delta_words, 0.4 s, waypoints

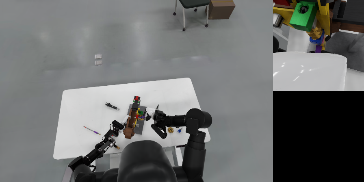R 32 1066 394, -62 76 -19, -9 17 98, 11, tips -56 136 183, -63 168 193, -55 135 143, -77 133 138, -98 136 136. L -15 1104 396, 100 -5 7, -7 2 100, 11, tips 23 140 188, 29 170 200, 30 137 150, 52 135 148, 72 138 148. Camera 1229, -2 87 50, 100 2 0

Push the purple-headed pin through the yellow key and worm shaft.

R left 4 up 2 near 1 tipnear 1 ccw 1 close 11t500500500i500500500 L right 2 up 1 near 1 tipaway 0 open 17t501496502i501506502
